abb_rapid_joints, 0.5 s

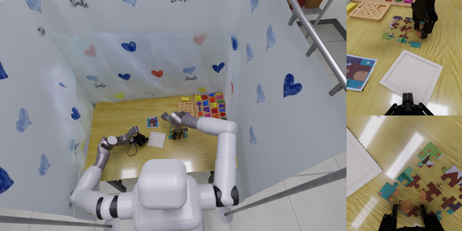R joints 91 16 -123 -71 126 56 -22, 461 -89 13, 2 1 -100, 60 -80 0, 40. L joints -24 44 39 -82 -22 8 -54, 456 120 31, 22 -81 -54, -97 -26 -1, 0. Camera -107 -37 1302, 50 -3 -87, -9 -100 -2
T_ROB_R: MoveAbsJ [91.3,16.0,-122.9,-71.2,126.2,55.8,-21.7], vmax, fine, tool0;
T_ROB_R: g_MoveTo 40.1;
T_ROB_L: MoveAbsJ [-23.6,44.0,38.9,-81.7,-21.6,8.2,-53.9], vmax, fine, tool0;
T_ROB_L: g_MoveTo 0.0;

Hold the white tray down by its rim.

T_ROB_R: MoveAbsJ [93.5,15.8,-122.5,-73.3,131.2,56.0,-25.7], vmax, fine, tool0;
T_ROB_R: g_MoveTo 33.1;
T_ROB_L: MoveAbsJ [-23.4,43.6,39.1,-81.2,-21.3,7.7,-53.5], vmax, fine, tool0;
